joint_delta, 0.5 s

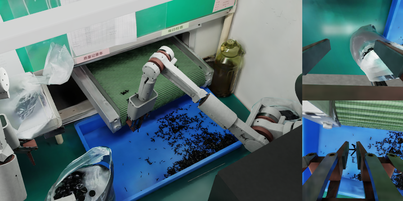R joints 144 -113 -107 -59 -1 103 18, 550 27 146, 22 7 -97, 18 -98 -3, 15. L joints -128 -89 99 -113 -14 150 -20, 473 407 293, 0 -2 -100, 2 -100 2, 78. Camera -44 300 1014, 58 -33 -75, -49 -87 0

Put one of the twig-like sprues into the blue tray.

R402504448531532467467497
